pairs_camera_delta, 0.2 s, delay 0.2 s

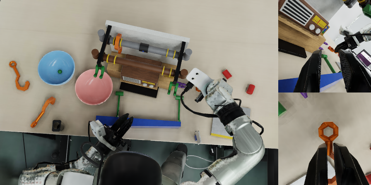R 228 -3 912, -2 1 100, 65 -76 1, 9. L -35 81 831, 63 -77 11, 53 32 -78, 24. Camera 940, 0 -26 -97

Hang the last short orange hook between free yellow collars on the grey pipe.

R: position x=+2 y=-1 z=-12 rotation rx=+3.2 ry=+1.9 rz=-19.9 grip=-9 | L: position x=+0 y=+0 z=+0 rotation rx=+0.0 ry=+0.0 rz=+0.0 grip=-1
